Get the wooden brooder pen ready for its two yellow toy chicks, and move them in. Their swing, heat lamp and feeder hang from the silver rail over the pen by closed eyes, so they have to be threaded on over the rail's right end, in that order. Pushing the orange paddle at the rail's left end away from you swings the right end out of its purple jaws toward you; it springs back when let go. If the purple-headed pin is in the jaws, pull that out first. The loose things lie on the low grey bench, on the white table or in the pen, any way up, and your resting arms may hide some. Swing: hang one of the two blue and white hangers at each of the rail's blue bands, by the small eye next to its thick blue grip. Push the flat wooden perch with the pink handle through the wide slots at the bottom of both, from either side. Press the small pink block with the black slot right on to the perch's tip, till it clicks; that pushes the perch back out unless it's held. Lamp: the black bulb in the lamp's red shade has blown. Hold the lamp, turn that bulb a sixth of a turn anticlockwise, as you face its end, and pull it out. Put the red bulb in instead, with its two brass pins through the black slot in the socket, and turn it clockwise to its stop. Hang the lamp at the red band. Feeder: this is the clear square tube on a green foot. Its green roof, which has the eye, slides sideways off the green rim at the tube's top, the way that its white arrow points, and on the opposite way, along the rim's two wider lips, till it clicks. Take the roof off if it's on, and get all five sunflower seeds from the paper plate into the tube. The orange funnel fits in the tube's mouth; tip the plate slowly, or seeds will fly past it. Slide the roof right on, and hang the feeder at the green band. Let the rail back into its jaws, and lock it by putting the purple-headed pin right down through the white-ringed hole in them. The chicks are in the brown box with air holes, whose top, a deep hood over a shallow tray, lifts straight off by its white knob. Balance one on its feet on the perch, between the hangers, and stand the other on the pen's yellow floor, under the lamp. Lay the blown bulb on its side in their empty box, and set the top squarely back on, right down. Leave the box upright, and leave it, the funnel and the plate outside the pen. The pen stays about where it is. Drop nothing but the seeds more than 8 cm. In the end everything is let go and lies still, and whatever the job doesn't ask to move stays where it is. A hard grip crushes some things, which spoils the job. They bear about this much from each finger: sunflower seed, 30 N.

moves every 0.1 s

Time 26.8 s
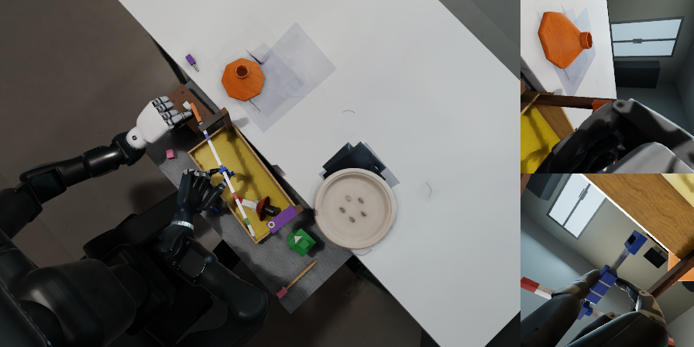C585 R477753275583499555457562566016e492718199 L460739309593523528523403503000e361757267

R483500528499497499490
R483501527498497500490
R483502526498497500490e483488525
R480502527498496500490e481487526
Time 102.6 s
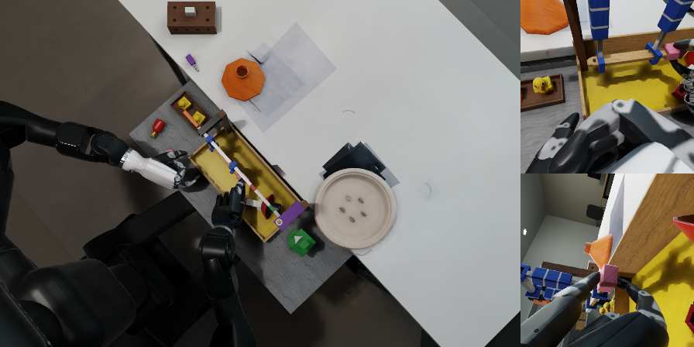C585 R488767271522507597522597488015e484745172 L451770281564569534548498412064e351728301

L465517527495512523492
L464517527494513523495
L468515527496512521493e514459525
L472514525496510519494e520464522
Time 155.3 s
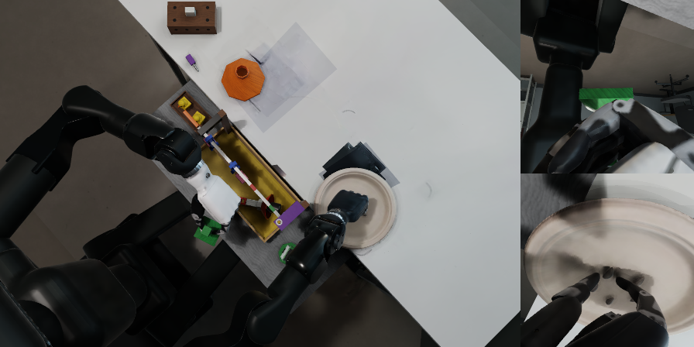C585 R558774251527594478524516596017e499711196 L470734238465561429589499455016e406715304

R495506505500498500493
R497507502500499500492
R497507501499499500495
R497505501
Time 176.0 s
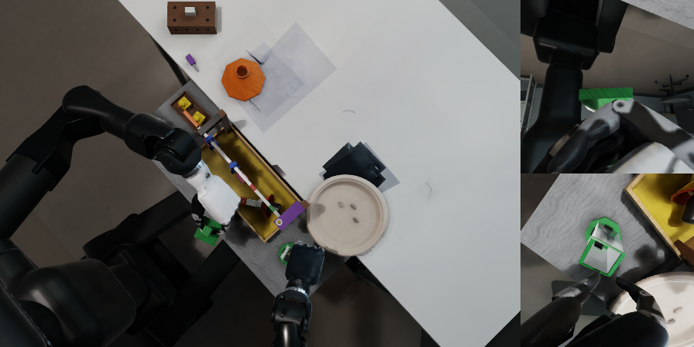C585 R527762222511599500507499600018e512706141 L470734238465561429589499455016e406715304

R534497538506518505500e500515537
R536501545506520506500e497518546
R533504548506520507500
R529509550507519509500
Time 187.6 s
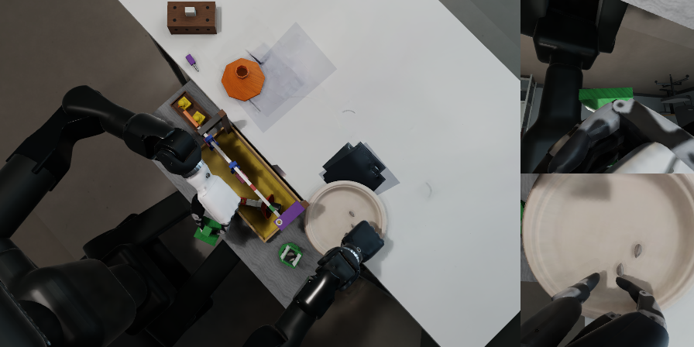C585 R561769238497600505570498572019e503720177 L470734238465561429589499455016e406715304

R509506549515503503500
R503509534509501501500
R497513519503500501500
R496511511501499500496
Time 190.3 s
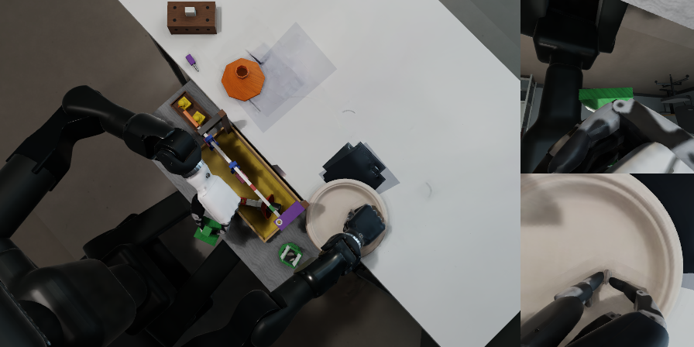C585 R564775248497599517572490569006e500709195 L470734238465561429589499455016e406715304

R539453492505510493500e509469504
R574404479510520486500e517439504
R564415481509516487500e514448502
R567390472512519485500e512433501
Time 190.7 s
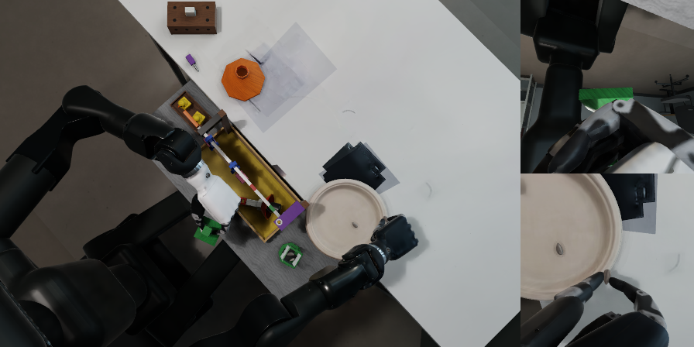C585 R581753243512596525581476553006e503695196 L470734238465561429589499455016e406715304

R566374458515525484500e508420498
R549400467511518487500e506439495
R537405470512515489500e502444492
R524431473510513493500e500458493
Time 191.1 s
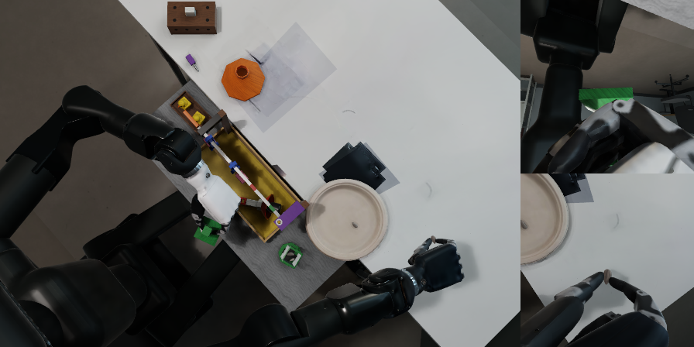C585 R597721231531589533586459530006e505676196 L470734238465561429589499455016e406715304

R517455477506509495500e500472493
R508474490503503497500
R504489496
R503493497
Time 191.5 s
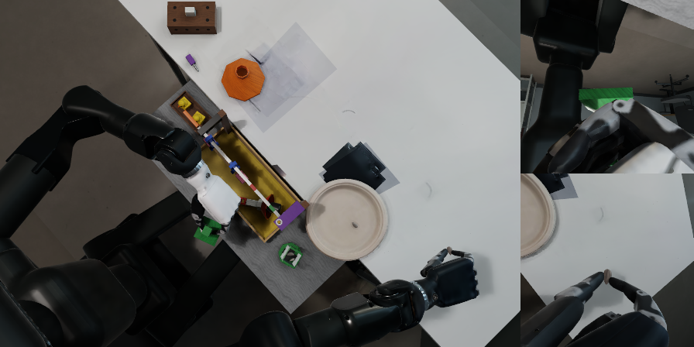C585 R599714228535587534586456524006e505670194 L470734238465561429589499455016e406715304

R503494496
R503494496
R503495497
R502497498
R501498499
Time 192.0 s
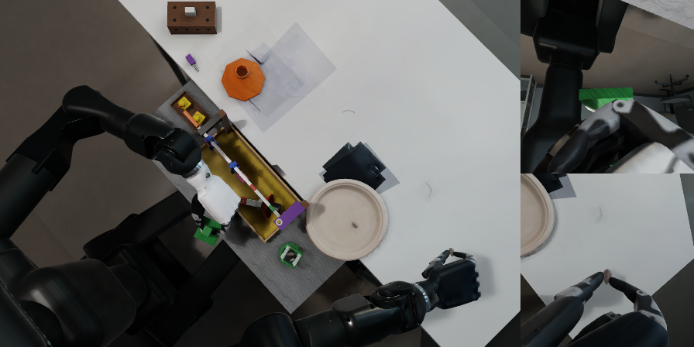C585 R600713227536587534586455524006e505670194 L470734238465561429589499455016e406715304

hold
hold
R501495503501500499500e500499500
R502483514503497496500e500499500
R502465529505493491500e499499501
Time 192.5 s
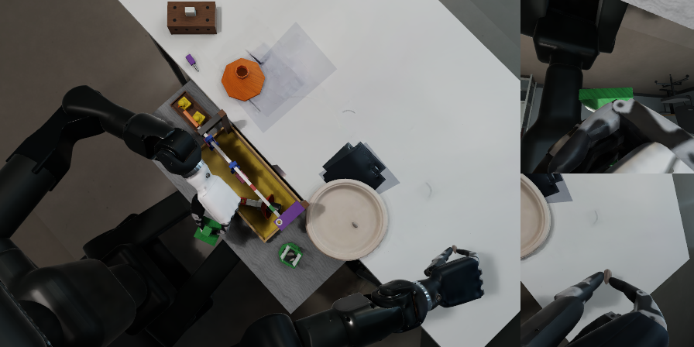C585 R600708230538585537584452524005e505670194 L470734238465561429589499455016e406715304

R500448542506489487500e499499501
R494433554509486483500e499498501
R485421560510484481500e499498502
R476414560510483480500e498498502
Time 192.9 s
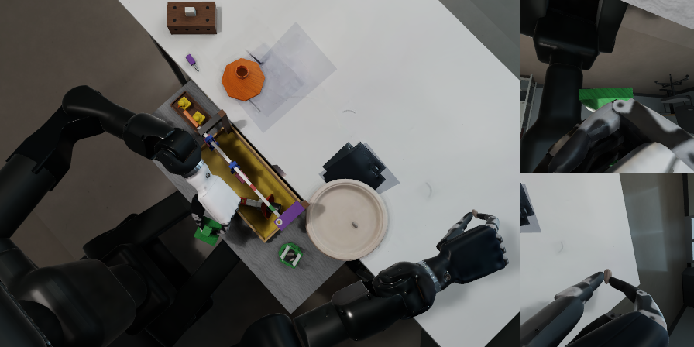C585 R598681250547569554566431531005e505669194 L470734238465561429589499455016e406715304

R464408559511482479500e498498502
R454409554512482478500e498498502
R446414548511482479500e499499502
R442423539510483481500e498498502
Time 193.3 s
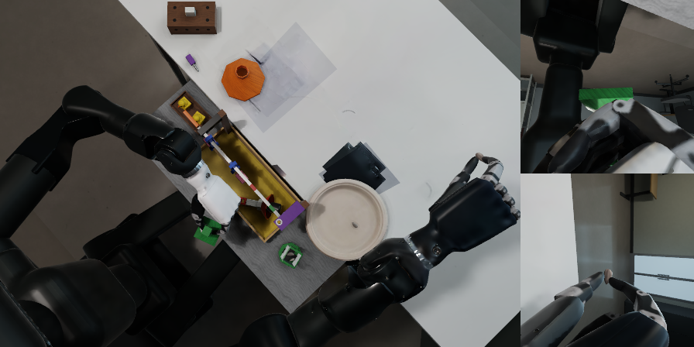C585 R580646269549545574535411531005e504669194 L470734238465561429589499455016e406715304

R442433530509484483500e499498502
R446445523508486485500e499499501
R457460515506490488500e499499501
R472477509503494493500e499500501
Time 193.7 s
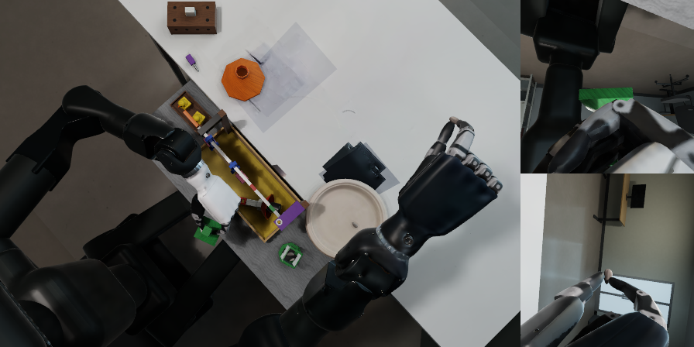C585 R562626277543529585513404526005e504668194 L470734238465561429589499455016e406715304

R488491504501497497500e499500501
R496499503
R498502503
R498502503
R498502502
R498502502
R499501502
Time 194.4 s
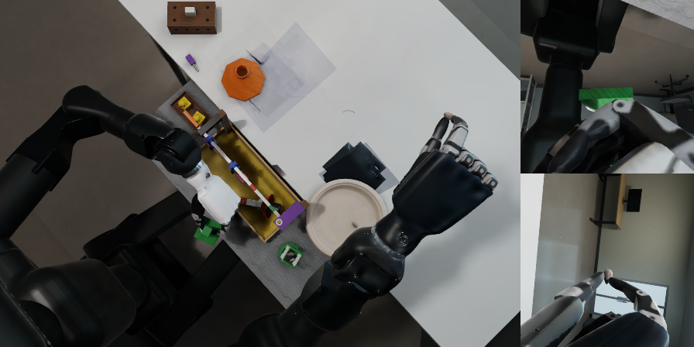C585 R560624278542528586511404525005e504668195 L470734238465561429589499455016e406715304

hold
hold
hold
hold
R503508499502498504500e501505499
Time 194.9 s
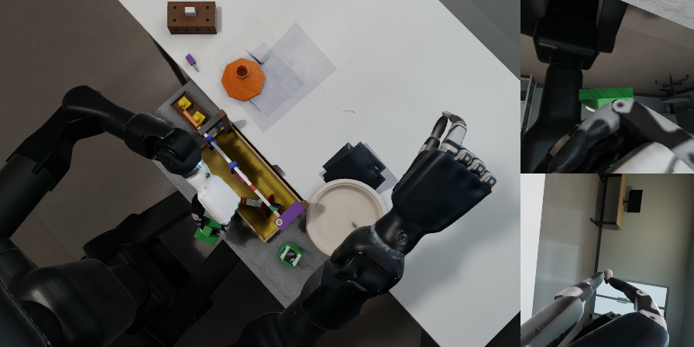C585 R560625278541528587512404525005e504669195 L470734238465561429589499455016e406715304

R513527496506495515500e505516497
R526551492511492528500e508529494
R536569487513493534500e509538492
R535570485512495532500e508538491
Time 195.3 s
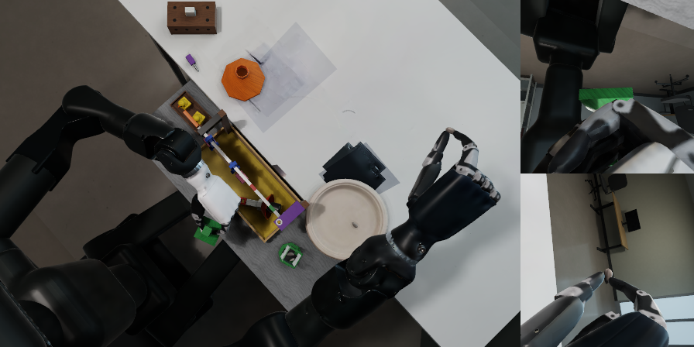C585 R568639275521522595542410511005e506677193 L470734238465561429589499455016e406715304

R526554488508497522500e505529492
R515531492503500511500e503515496
R506511497500500503500
hold
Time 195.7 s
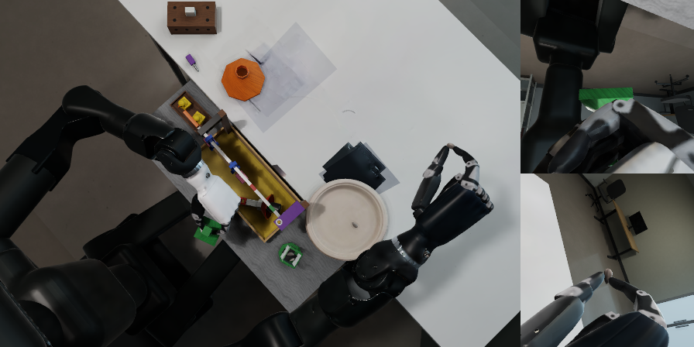C585 R573651273517521596555417509005e507683191 L470734238465561429589499455016e406715304

hold
hold
hold
R498505500502499502500e501507498
R493519501504496504500e501522496
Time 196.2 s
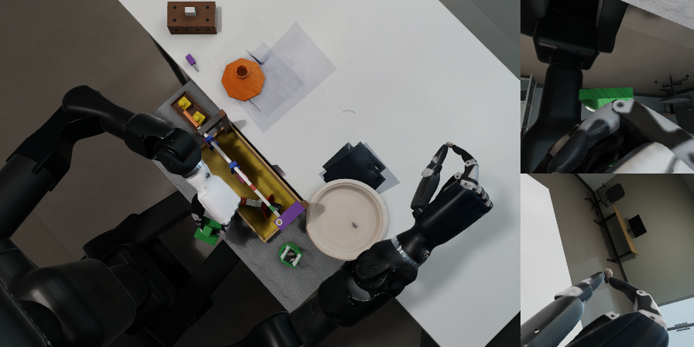C585 R571650273514518597555417508005e507685191 L470734238465561429589499455016e406715304

R488539501505493507500e500541493
R483560499507490511500e498559488
R477574495508489514500e493571483
R474578487509489515500e487576478
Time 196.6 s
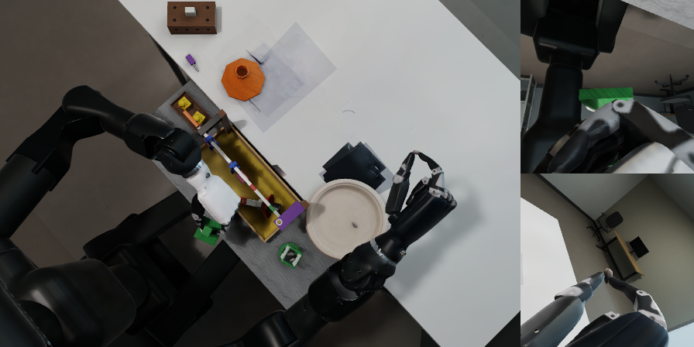C585 R563665271499505600564423505005e506704187 L470734238465561429589499455016e406715304

R473574479509490515500e482575474
R475566475508492514500e479566473
R479553476506494511500e480552476
R487538483503497507500e485534483
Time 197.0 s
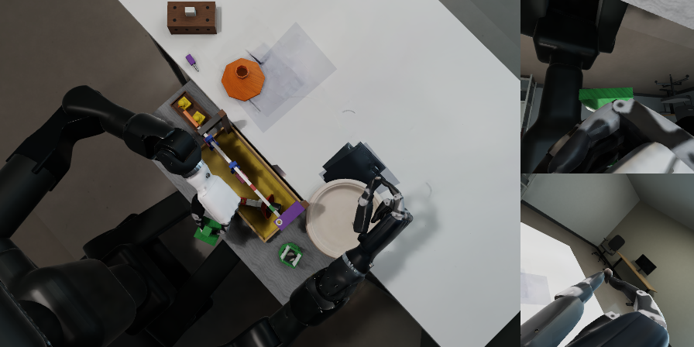C585 R554684263489492599574433503005e500725179 L470734238465561429589499455016e406715304

R494522492501499504500e492517491
R498509498
R500503500
hold
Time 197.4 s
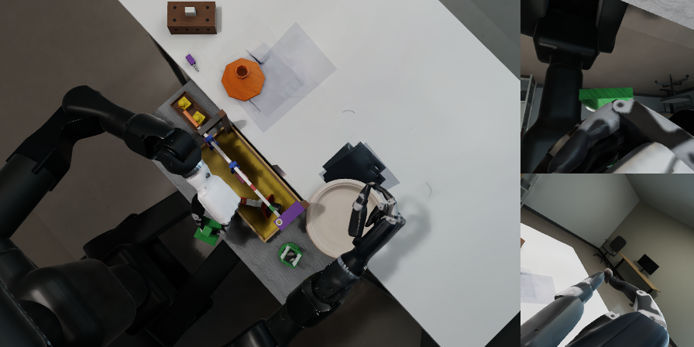C585 R553688262488492599576435504005e499728176 L470734238465561429589499455016e406715304

hold
R502510497494500499500
R505520493487501498500
R510535486478502497500
R514546481473502497500
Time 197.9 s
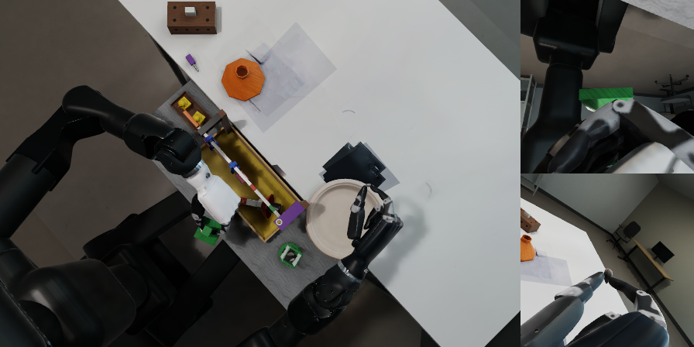C585 R553697261487511599574435517005e501727171 L470734238465561429589499455016e406715304

R518553478469503497500
R520554477468503496500
R519552476468503496500
R520551476467503496500
